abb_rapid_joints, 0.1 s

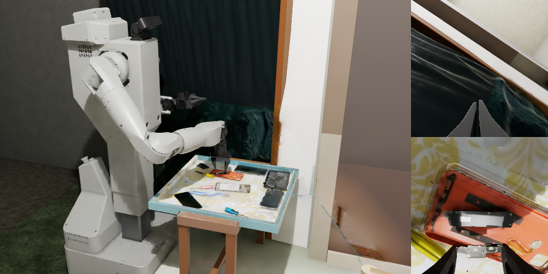R joints -50 -20 83 93 33 -48 82, 456 89 34, 1 -1 -100, 92 40 1, 45. L joints -57 2 9 -148 -50 -10 -10, 303 261 344, 97 0 26, 22 -52 -83, 3. Camera 1020 -1649 877, -33 88 -34, 94 35 0
T_ROB_R: MoveAbsJ [-50.1,-20.2,82.7,92.6,33.2,-48.2,82.3], vmax, fine, tool0;
T_ROB_R: g_MoveTo 44.8;
T_ROB_L: MoveAbsJ [-57.0,2.3,9.2,-148.0,-50.2,-9.5,-10.1], vmax, fine, tool0;
T_ROB_L: g_MoveTo 2.7;

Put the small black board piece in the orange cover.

T_ROB_R: MoveAbsJ [-49.3,-19.9,82.2,91.9,33.0,-49.6,81.8], vmax, fine, tool0;
T_ROB_R: g_MoveTo 40.8;
